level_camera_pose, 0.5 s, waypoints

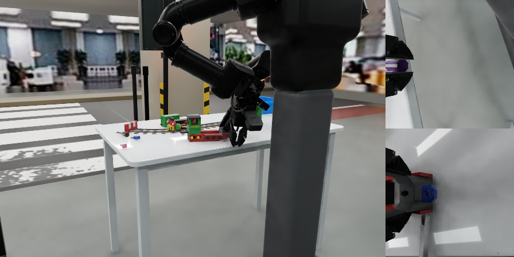R 144 295 1242, -51 86 -8, 18 1 -98, 48. L 177 321 1101, -8 90 43, -98 0 -17, 18. Camera 344, 0 23 97, 100 0 0
R536574561449586492518501402048 L544580525492590543402500483018

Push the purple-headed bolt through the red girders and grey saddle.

R537574560450586491518500402003 L545580524491589544402499483000
